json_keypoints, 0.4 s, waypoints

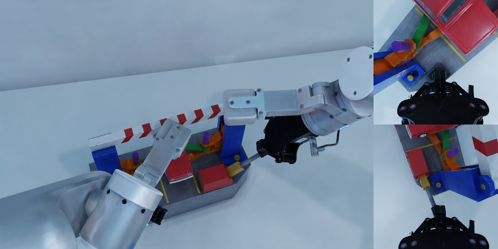R 514 -85 146, 24 35 -91, 97 -9 22, 0. L 466 128 85, 44 -4 -90, -52 -82 -22, 0. Camera 193 86 731, 54 -7 -84, -13 -99 0
{"right": {"points": [485.2, -126.9, 254.4, 504.0, -84.2, 143.4, 523.4, -86.0, 147.8]}, "left": {"points": [413.8, 132.6, 193.2, 460.8, 120.0, 83.1, 471.3, 136.4, 87.5]}}

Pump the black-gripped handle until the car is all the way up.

{"right": {"points": [487.2, -142.7, 218.8, 505.2, -101.9, 106.9, 524.7, -103.9, 111.2]}, "left": {"points": [413.5, 132.4, 189.3, 460.0, 119.9, 78.9, 470.5, 136.4, 83.2]}}
